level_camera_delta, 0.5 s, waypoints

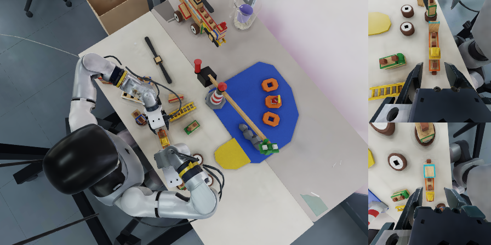R -61 788 13, -5 100 1, -95 -4 -31, 43. L -92 820 120, 24 71 -66, -94 0 -34, 43. Camera 900, 0 98 19, 100 0 0

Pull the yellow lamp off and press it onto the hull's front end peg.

R505501496499497495501 L500500500500500500501
